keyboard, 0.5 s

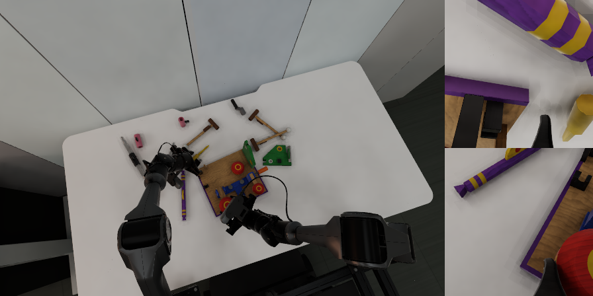R 24 858 62, -57 72 40, 57 -1 82, 58. L -105 896 246, 35 87 35, -71 1 70, 39. Camera 916, 0 95 31, 100 0 0

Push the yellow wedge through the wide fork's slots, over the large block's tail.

R> x41 L> x1
